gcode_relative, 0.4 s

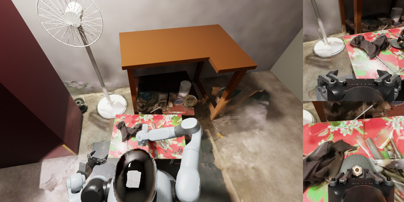R 515 -3 33, 53 -6 -85, -12 -99 0, 25. L 301 329 134, 80 -19 -57, -25 -97 -2, 102. Camera -117 -50 1281, 63 1 -78, 1 -100 0

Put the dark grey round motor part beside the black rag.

T1 G91 G1 X-1.3 Y-0.3 Z20.1 A-0.2 B0.1 C0.0 S0.0
